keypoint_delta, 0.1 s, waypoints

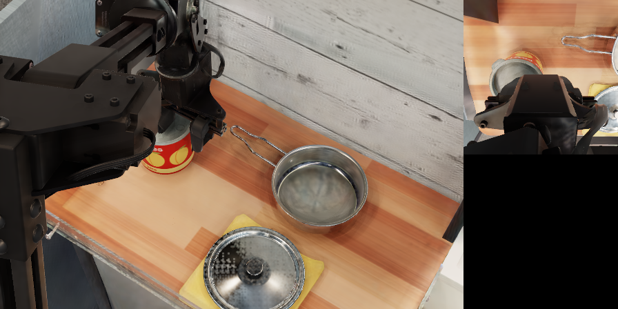R -48 565 418, 1 100 0, 84 -1 -54, 34. Camera 628, 0 83 56, 100 0 0

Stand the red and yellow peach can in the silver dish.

R502501500495500501502500496
